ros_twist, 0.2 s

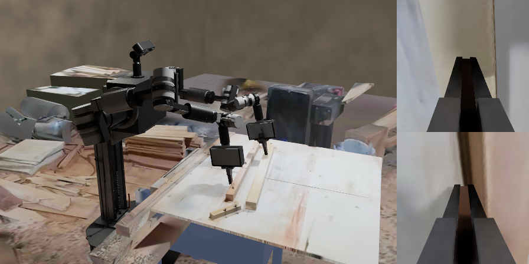R 569 -221 26, 17 -2 -99, 98 -9 17, 0. L 669 109 49, 25 -3 -97, -96 8 -25, 0. Camera 943 -1678 809, -32 88 -34, 94 34 0

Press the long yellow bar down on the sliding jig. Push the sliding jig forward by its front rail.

right_twist: {linear: {x: 0.057, y: -0.005, z: 0.001}, angular: {x: 0.00, y: 0.00, z: 0.00}}
right_gripper: {position: 0.000}
left_twist: {linear: {x: 0.054, y: -0.003, z: 0.003}, angular: {x: 0.00, y: 0.00, z: 0.00}}
left_gripper: {position: 0.000}
